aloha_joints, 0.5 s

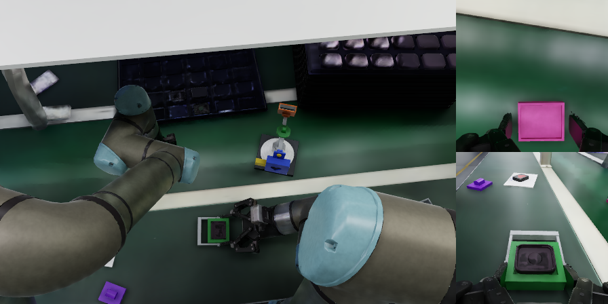R joints 69 -76 155 -148 -39 64, 320 -17 17, 8 81 -59, 100 -9 1, 67. L joints 67 -64 111 -138 -90 -32, 560 165 9, 0 0 -100, -16 99 0, 70. Camera 72 2 1024, 43 -5 -90, -11 -99 0
[1.161, -1.121, 1.940, -2.407, -1.578, -0.555, 0.80, 1.200, -1.321, 2.698, -2.589, -0.688, 1.124, 0.76]

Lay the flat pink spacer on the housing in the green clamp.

[1.161, -1.116, 1.943, -2.413, -1.578, -0.556, 0.78, 1.200, -1.321, 2.698, -2.589, -0.688, 1.124, 0.66]
